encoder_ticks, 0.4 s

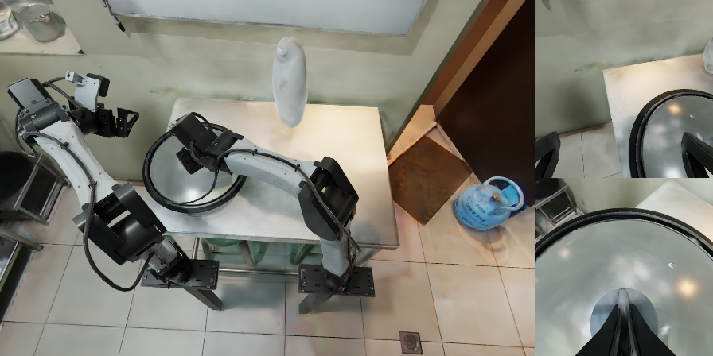R joints 59 107 90 -31 10 10, 293 199 184, 50 47 -73, 69 -72 1, 8. L joints 45 82 84 -55 47 42, 328 371 304, 81 -23 -55, -26 -97 3, 98. Camera -169 -19 877, 49 1 -87, 4 -100 2
2716,3267,3074,1697,2163,2167,8,2558,2981,3008,1419,2581,2528,98

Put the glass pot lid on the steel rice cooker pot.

2714,3259,3069,1695,2156,2160,0,2558,2981,3008,1419,2581,2528,98
